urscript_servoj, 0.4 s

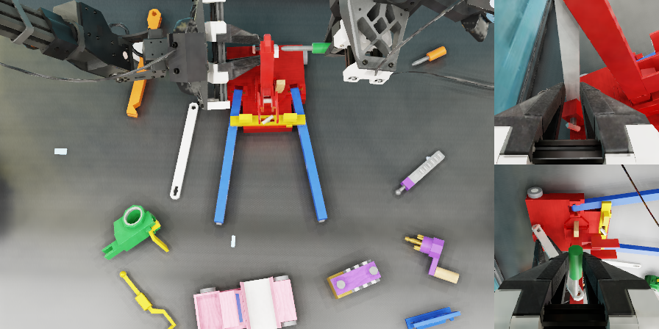R joints -25 0 15 9 62 143, 178 -98 162, -2 26 -97, -100 -5 0, 10. L joints 33 31 34 26 -55 21, 220 -16 67, 19 -96 -23, -87 -5 -50, 12. Camera -149 -10 780, 27 2 -96, 3 -100 -1
servoj([-0.4372, 0.0055, 0.2692, 0.1621, 1.0891, 2.4994]) # right
rq_move(209) # right
servoj([0.5776, 0.5442, 0.5979, 0.4609, -0.9579, 0.3657]) # left
rq_move(200) # left

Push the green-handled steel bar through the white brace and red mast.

servoj([-0.4281, 0.0177, 0.2605, 0.1571, 1.0919, 2.5080]) # right
rq_move(255) # right
rq_move(255) # left
